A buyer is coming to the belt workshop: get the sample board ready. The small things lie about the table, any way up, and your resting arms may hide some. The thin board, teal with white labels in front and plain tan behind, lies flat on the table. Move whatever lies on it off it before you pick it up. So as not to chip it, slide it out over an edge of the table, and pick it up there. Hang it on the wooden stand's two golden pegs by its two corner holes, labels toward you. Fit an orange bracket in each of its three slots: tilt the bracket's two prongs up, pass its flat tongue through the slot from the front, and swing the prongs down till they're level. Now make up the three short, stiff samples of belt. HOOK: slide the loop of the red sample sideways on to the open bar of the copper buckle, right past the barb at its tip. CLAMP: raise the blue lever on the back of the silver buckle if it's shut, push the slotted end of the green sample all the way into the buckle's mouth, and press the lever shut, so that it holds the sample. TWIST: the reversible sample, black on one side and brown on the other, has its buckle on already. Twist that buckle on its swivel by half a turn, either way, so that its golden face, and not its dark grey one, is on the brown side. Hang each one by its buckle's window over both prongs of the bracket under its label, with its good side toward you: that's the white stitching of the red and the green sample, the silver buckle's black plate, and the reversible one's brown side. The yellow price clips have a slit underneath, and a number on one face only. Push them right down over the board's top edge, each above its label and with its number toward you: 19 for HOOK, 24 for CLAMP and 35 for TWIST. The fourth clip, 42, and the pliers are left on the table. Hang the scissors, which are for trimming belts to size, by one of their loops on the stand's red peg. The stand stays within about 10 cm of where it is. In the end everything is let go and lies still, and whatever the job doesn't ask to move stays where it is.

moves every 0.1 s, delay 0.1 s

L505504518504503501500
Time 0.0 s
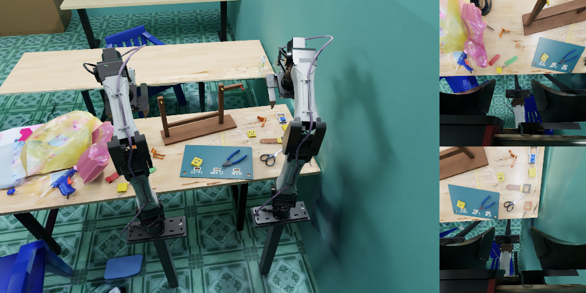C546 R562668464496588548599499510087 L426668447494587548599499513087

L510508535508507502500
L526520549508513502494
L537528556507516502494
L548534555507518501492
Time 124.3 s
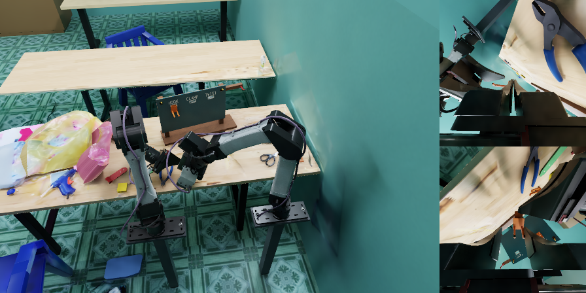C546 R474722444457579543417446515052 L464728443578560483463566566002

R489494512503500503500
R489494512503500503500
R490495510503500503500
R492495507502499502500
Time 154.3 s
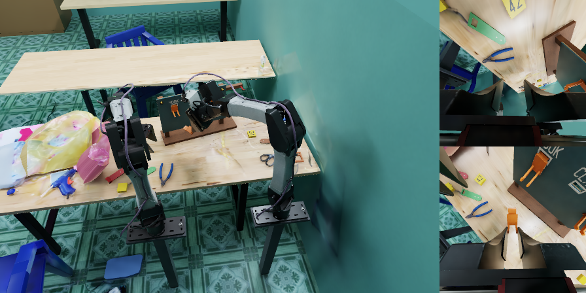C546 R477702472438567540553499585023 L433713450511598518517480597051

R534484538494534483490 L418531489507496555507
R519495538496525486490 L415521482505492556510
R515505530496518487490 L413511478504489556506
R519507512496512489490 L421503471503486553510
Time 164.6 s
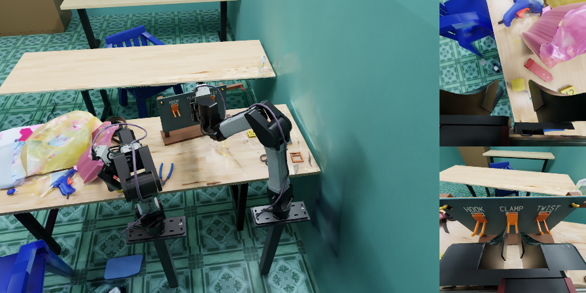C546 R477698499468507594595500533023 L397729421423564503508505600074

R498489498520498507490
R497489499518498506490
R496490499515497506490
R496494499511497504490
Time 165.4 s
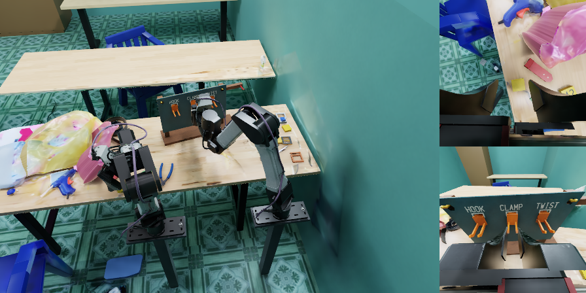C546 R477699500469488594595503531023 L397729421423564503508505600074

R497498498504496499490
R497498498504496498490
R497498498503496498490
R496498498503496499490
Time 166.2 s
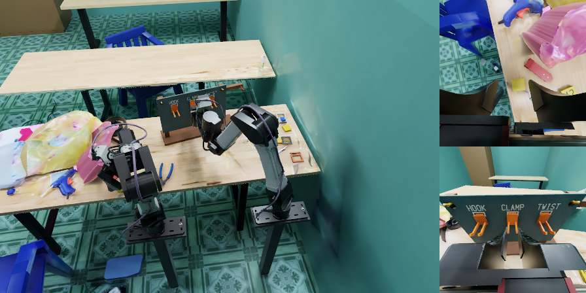C546 R476699499467486593594501534023 L397729421423564503508505600074

R500498499
R500498500
R501498500
R501498500
R501498500
R501498500
R501498500
R501498500
R501498500
hold
R500498500500500500514 L510504511501514491500
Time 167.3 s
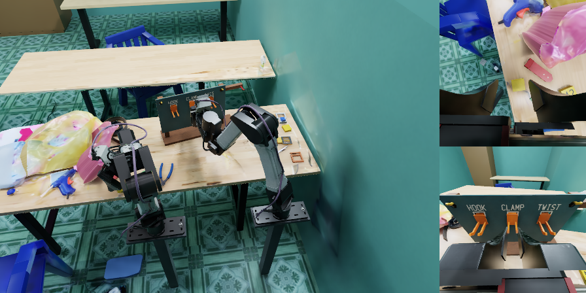C546 R475699499466486593594501535023 L397729421423564503508505600074

R500498500501500500507 L519509521502528483500
R502495500501501501513 L520502526505540483500
R504493501502503502506 L517494529510547487500
R508491490502503503505 L515485531514552494500
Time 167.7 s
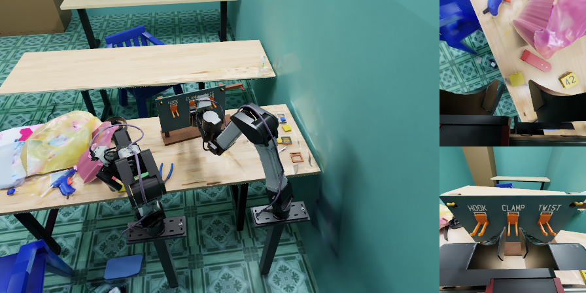C546 R475699499465485593594501535035 L400731423435574517527501596074

R513488479503503504500 L514481532517556500500
R515499471501503501500 L514487532516558503500
R511501467500502500500 L514492530515559505500
R507496478 L512496527515555507500
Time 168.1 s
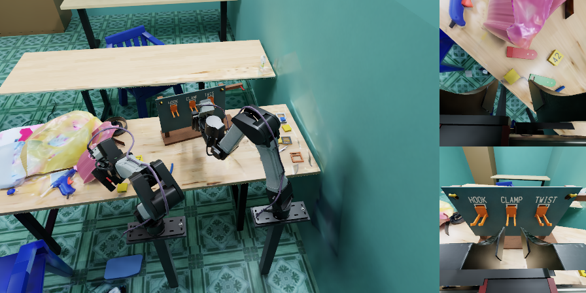C546 R478702493464486592593500536037 L402729425454574549563488577074

R507493490501503501500 L509497523517551508500
R507488498502504502500 L503495517516539510500
R507487499502504502500 L498491512514529512500
R507488499502504502500 L498488513512520512500
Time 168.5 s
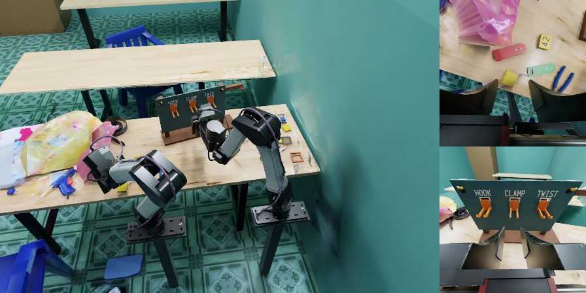C546 R478704489463487592593500538037 L403732426475569568586484548074

R507489499502504502500 L499488514510514509500
R505491499502503502500 L500490514508511506500
R503495499 L500491512507508505500
L499492511506507504500
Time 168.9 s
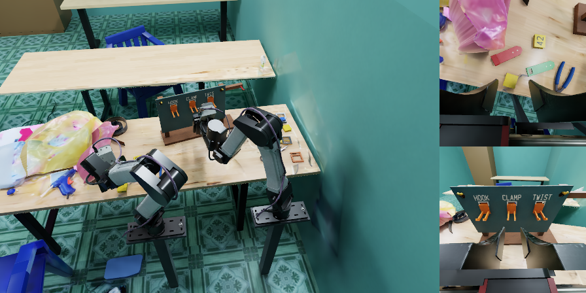C546 R480701489466485593594501535037 L402731427479565573591487538074

L499492510506506503500
L499494508505504503500
L499495506503503502500
L499497503
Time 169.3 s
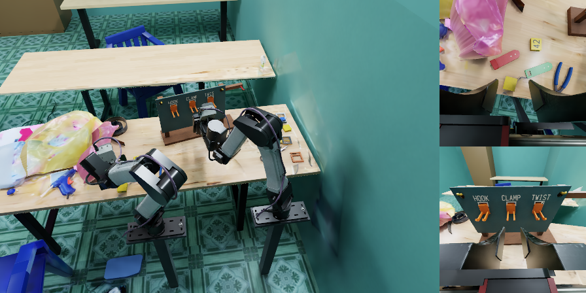C546 R480701489467485593594501534037 L402730429480561577593488534074

hold
hold
hold
hold
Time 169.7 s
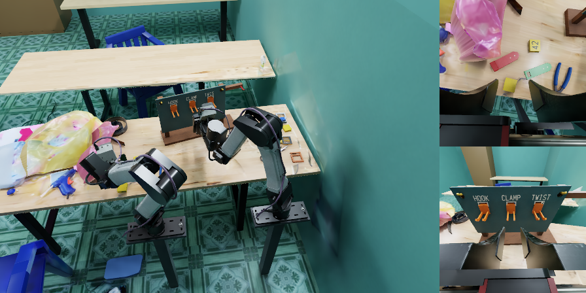C546 R480701489467485593594501534037 L402729430481560578594488532074

L498506498497504504500
L497513497494509508500
L498522495491514509500
L499528493489516509500
L500528493490515508500
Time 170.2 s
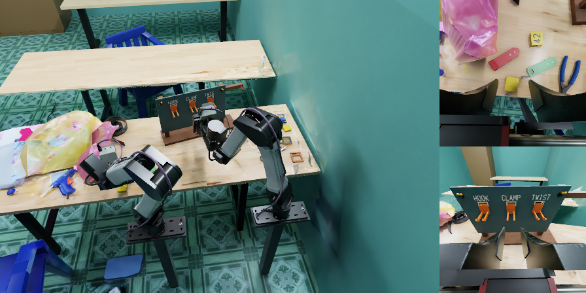C546 R480701489467485593594501534037 L402734429485564575597494524074

L501524493492514506500
L501517495494510505500
L501512496496507503500
L501506497498504503500
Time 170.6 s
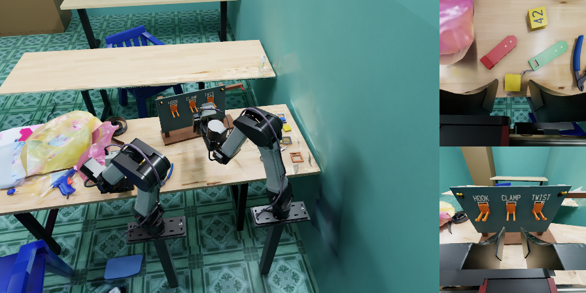C546 R480701489467485593594501534037 L403742427492570571599499512074

L501504498498502501500
L501503498
L502503497
L502503497
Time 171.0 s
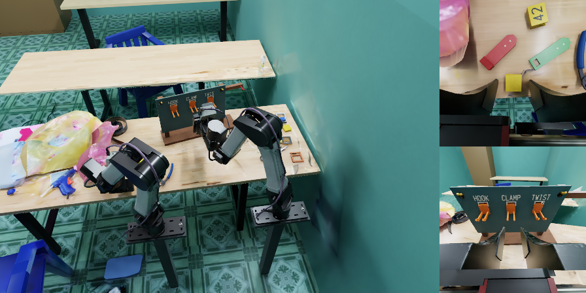C546 R480701489467485593594501534037 L403742427493570571600501509074

L502502497
L502502498
L502502498
L502502498
L502502498
L502502498
L502502498
L501502497
L501502497499500500460
L501502497499500500460
L500502498499500500466
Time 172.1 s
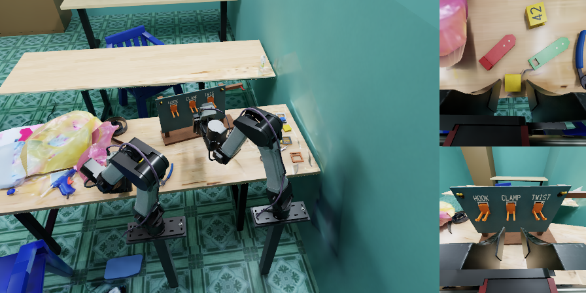C546 R480701489467485593594501534037 L403742427494570571600500509048

L500502498499499500488
L500502498499499500489
L500502498499499500489
L500502498
L500502498
L500502498
L500501499
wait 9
R482508480493484504500 L505488496498500498490
R463516460486468508500 L510475493497500495490
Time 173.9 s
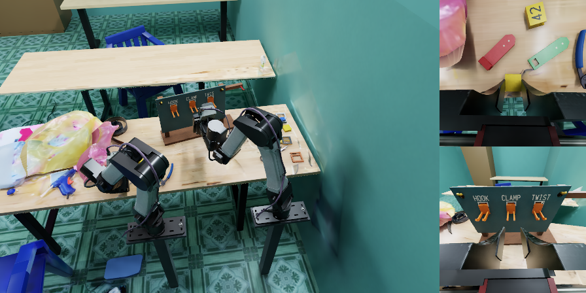C546 R480701489466485593594501535037 L403742427494570571600501508036

R460522441476456511500 L504461497499500498490
R461527432469451511500 L496450506503501502490
R462524441467452510508 L499461507504504502490
R459519453468455509508 L508477503503506499490
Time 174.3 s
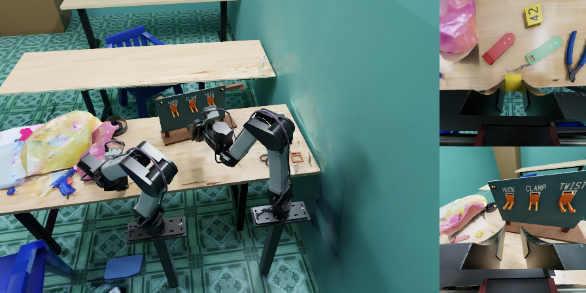C546 R472701473436492576574519564039 L404735424493574567599500511036

R459530461463456506512 L531489499500515492490
R458536464459456505508 L548490498498523488490
R465533461454454504512 L563481499497526480490
R476536457449453501507 L573472500497526472490
